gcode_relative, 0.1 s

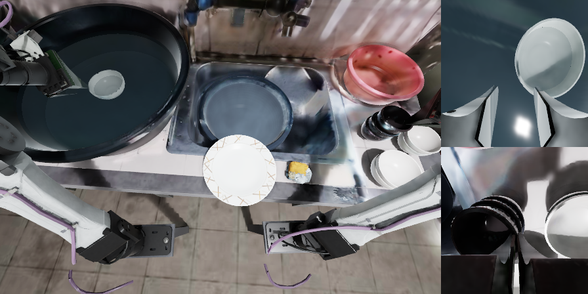R 301 -567 313, 46 3 -89, -39 -89 -23, 3. L 456 451 291, 66 -13 -74, 17 -93 32, 45. Camera 42 4 752, 39 -2 -92, -2 -100 2

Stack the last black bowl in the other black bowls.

T1 G91 G1 X0.7 Y-0.7 Z-3.3 A-0.4 B-0.4 C0.0 S0.0
T2 G91 G1 X7.3 Y0.8 Z-6.4 A0.5 B0.0 C0.2 S45.9
